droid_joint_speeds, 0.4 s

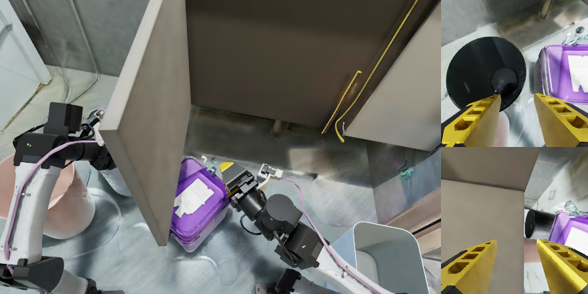R joints 51 48 56 -8 17 80, 234 -97 407, 83 56 -1, 9 -16 -98, 61. L joints -8 91 113 -78 19 27, 346 210 347, 49 -39 -78, -64 -76 -3, 50. Camera -111 -30 1010, 57 -8 -82, -5 -100 6

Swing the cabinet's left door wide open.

done
